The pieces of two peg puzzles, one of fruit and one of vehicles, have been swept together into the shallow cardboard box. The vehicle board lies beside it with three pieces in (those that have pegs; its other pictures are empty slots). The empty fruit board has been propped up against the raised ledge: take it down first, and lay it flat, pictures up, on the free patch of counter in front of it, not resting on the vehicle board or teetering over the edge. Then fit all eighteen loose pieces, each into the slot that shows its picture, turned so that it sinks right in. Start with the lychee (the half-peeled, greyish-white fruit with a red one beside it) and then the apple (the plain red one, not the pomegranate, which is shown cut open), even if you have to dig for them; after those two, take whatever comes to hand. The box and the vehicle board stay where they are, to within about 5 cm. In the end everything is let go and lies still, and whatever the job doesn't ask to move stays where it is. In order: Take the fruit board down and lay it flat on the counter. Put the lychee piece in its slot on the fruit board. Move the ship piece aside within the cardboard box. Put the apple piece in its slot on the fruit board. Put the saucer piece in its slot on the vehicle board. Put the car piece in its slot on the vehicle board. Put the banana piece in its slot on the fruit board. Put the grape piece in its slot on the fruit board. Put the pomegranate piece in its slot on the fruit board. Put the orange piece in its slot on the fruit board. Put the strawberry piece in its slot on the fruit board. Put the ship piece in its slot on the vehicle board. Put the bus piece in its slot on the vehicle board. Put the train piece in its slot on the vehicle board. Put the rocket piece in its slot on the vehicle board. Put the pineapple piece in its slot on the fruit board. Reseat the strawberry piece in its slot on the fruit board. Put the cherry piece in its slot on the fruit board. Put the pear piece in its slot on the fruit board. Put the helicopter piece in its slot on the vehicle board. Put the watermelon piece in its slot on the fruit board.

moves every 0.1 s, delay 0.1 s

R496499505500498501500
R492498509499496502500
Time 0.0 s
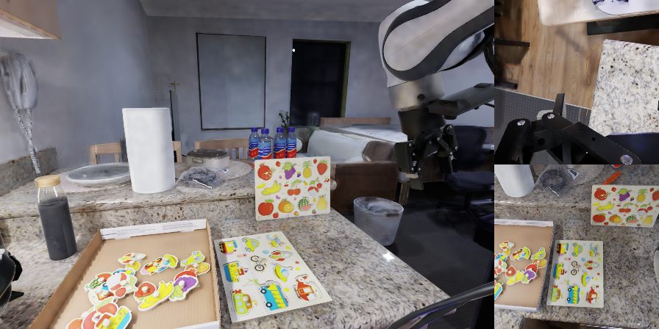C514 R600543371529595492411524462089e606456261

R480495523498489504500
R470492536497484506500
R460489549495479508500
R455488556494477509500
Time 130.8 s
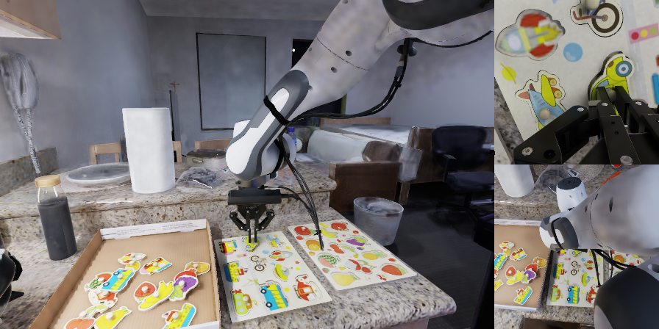C514 R505599410502600499400502499012e565466336

R502499499
R503499499
R503500499
R503499499
R502499499
R502498499
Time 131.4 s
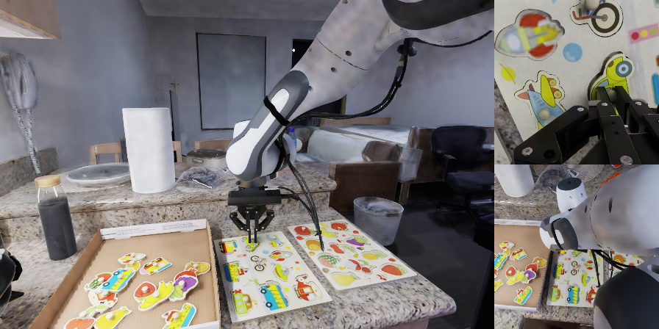C514 R505600410502600499400502499012e565466336

hold
hold
hold
hold
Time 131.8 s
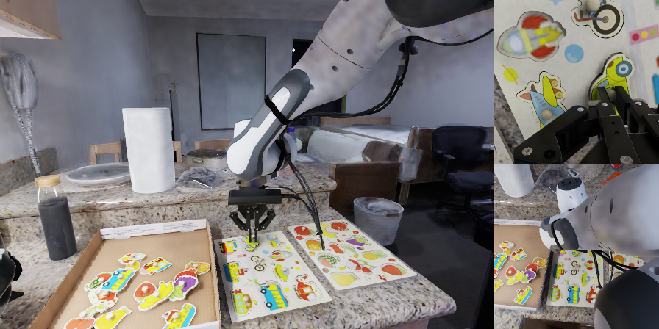C514 R505599410502600500400502499012e566466335

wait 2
R500504501
R499507501501501500490
R499507501
R499506501
R499505501
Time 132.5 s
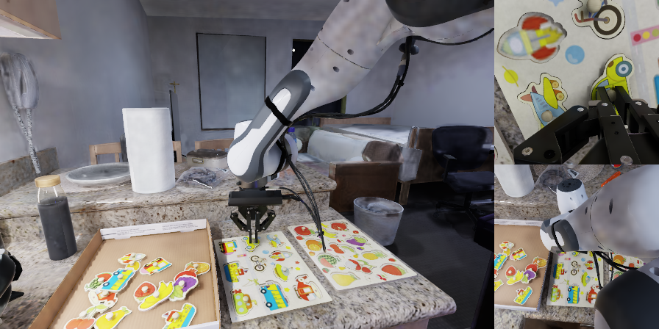C514 R505600410502600500400502500012e565466335

R499504502
R499504502
R499503502
R498503502
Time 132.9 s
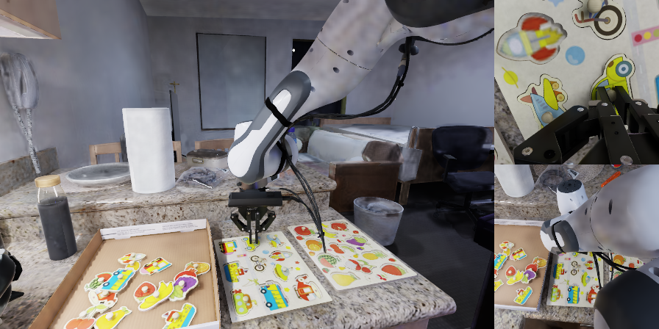C514 R505600410502600501400502500012e565466335

R498502502
R498501502
R498500502
R498500502
R498500502
hold
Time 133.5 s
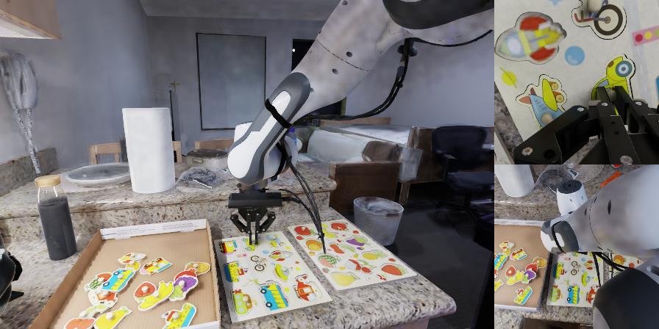C514 R505601410502600501400502500012e565466335

hold
hold
hold
hold
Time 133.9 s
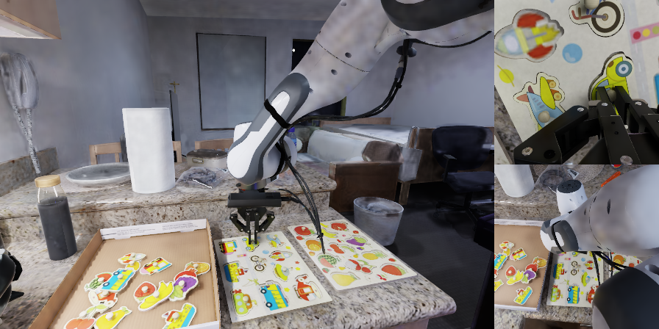C514 R505601411502600501400502500012e565466336

hold
R501500499500500499514
R501500499500500499514
R501500499499500499514
R501499499499500500506
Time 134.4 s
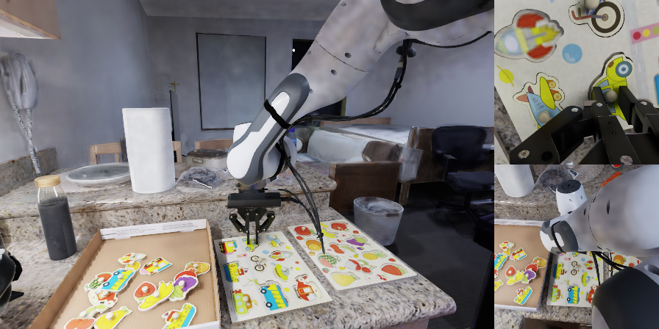C514 R505601410502600501400502500023e565466336

hold
R501498500
R501498499
hold
hold
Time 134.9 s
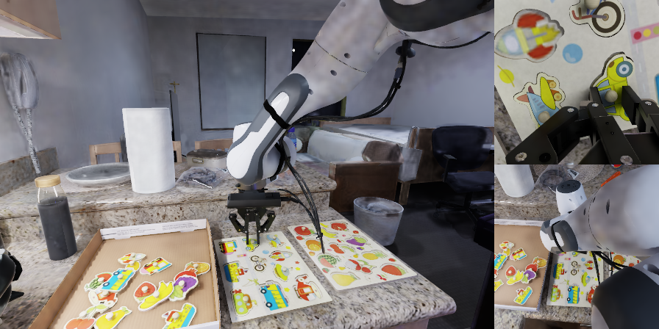C514 R505601410503600501400503500026e565467336

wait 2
R500493499
R500486499
R498475497500499500500
R495465494500498501500
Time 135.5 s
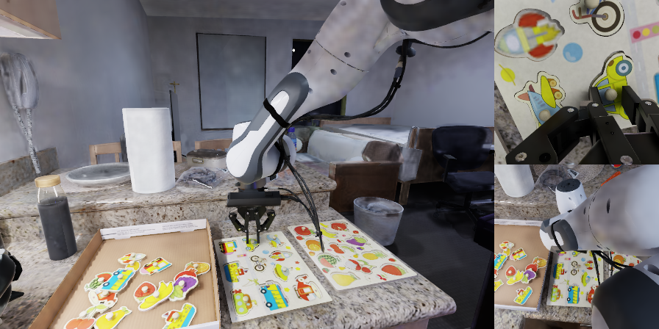C514 R505600411503600500400503500026e565466335

R484462482500493501500
R473464470500489501500
R459472456501484501500
R450480448501481501500
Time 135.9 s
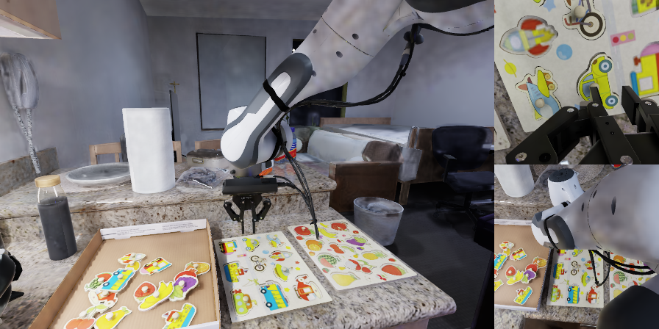C514 R500590407502600501400502494026e566463331

R447488444501479500500
R448494444502477499500
R450498447503477499500
R449500449503477499500
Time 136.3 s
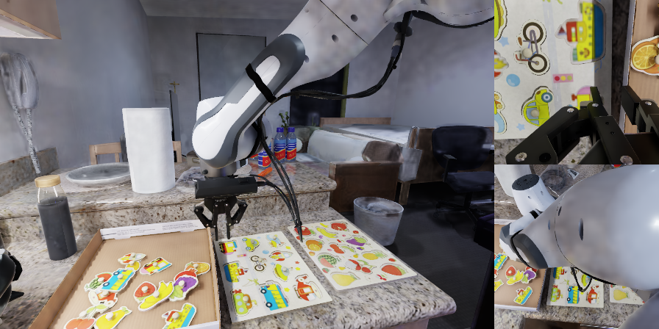C514 R482586390501600502403501475026e563462326

R447502451503477499500
R445504452502477499500
R446506456502478499500
R448508460502479499500
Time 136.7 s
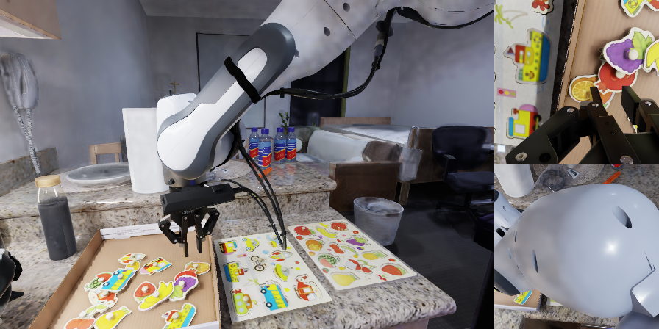C514 R466585373501600504411503454026e559462322

R456508469502482499500
R462507475502485499500
R472506484501489500500
R479505490501492500500
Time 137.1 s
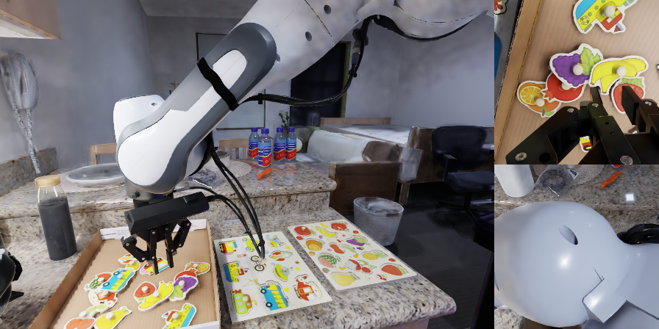C514 R454586362501600505420504441026e553465321

R487504496501494500500
R492503499501496500500
R495503500501496500500
R496503500501497499500
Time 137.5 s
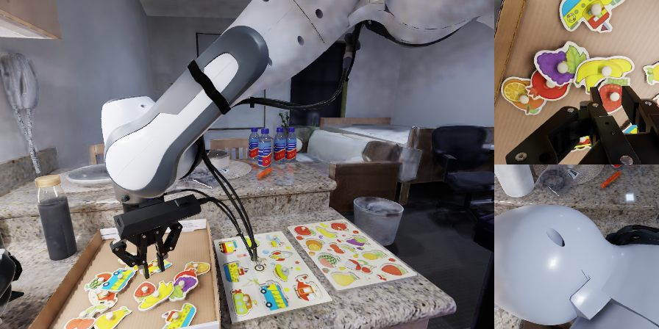C514 R451587360500600505422503438026e551467322

R496502500501497499500
R496502500
R496502499
R497502499
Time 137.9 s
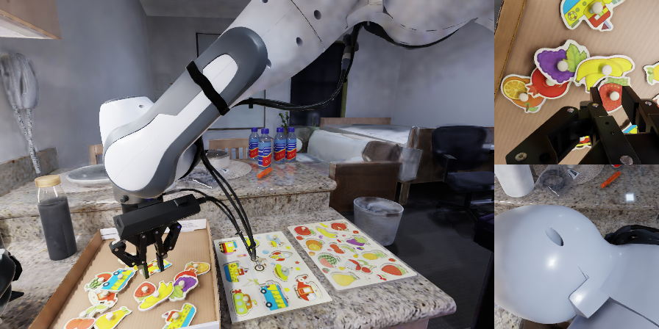C514 R451587360501600506423504436026e551467322

R498501499
hold
hold
hold
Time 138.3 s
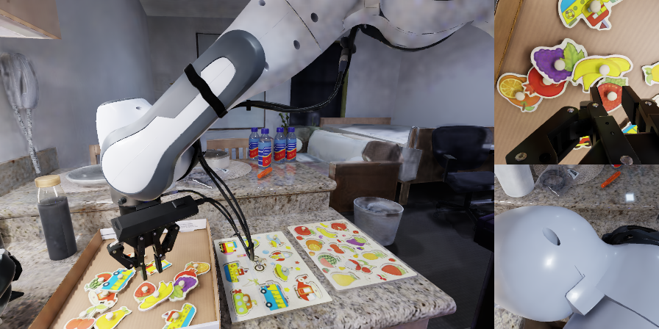C514 R450587360501600506424505436026e550468322

hold
R502504498503500500500
R503509496505500499500
R505519494509501499500
R508528492512502498500
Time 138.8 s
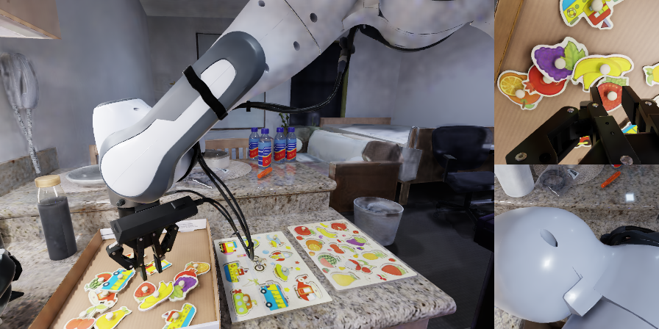C514 R450588360502600509425507434026e550468322

R507531494510502500500
R505531497507502501500
R504524501503503502500
R503517505502503503500
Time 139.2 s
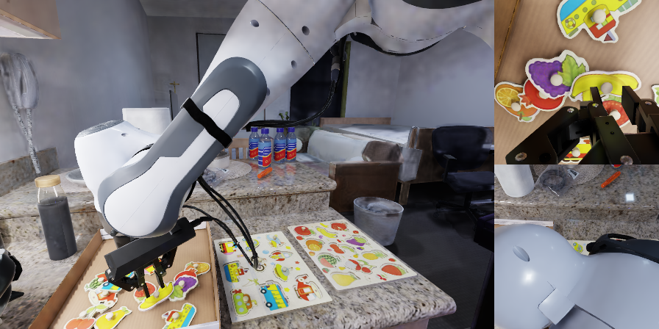C514 R451596357505598518426516435026e546470320

R502510504501502503500
R501505502501502503500
R500502500501502503500
R500501500501502504500
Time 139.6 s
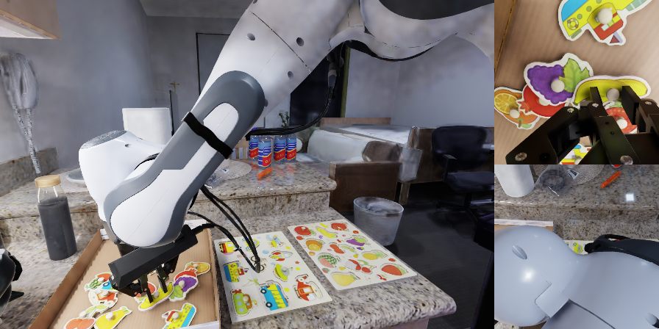C514 R452599359506598518425516435026e545472321

R500501500501502504500
R500501500501502503500
R502501499
R503500499
R503499499
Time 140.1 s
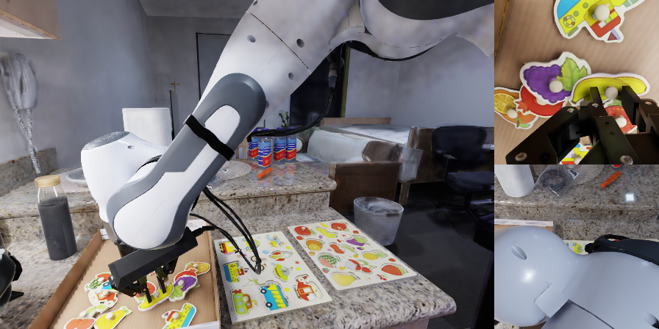C514 R451600359504598519424515437026e545471321

R503499499
R503499499
R503499499
R502499500
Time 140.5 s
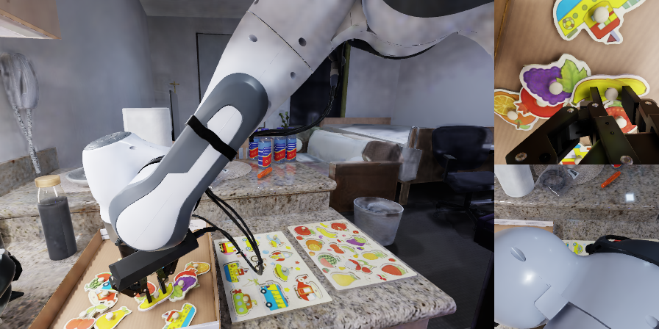C514 R451600358503598519424515437026e545471320

hold
hold
hold
hold
R499499500500500500473
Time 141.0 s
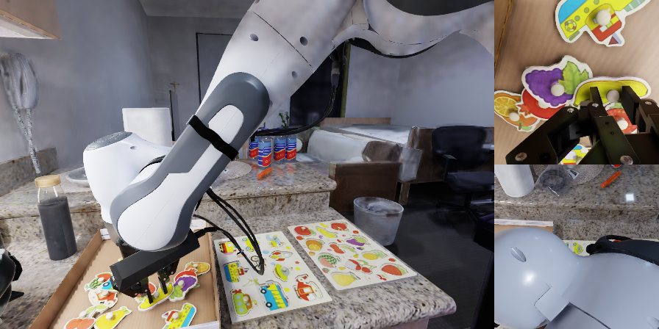C514 R452600358503598519424515437026e546471320

R500499500500500500473
R500500500500500500476
R500500500500500500487
R500500500500500500487
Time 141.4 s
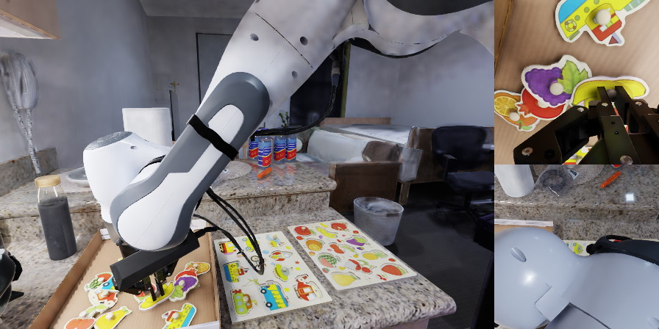C514 R452600358503598519424515437012e546471320

R500500500500500500487
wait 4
R500496499
R500493499
R500484497498500500490
R500477496496500500490
R501473495492500500490
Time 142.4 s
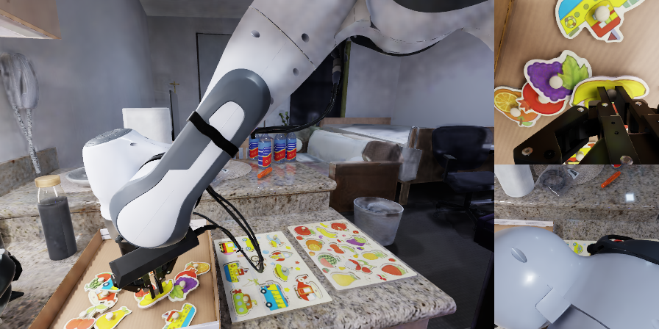C514 R451598359502598520424514437012e547470320

R502472494488499500490
R502473495485499500490
R502474496484499500490
R500480496486499500490
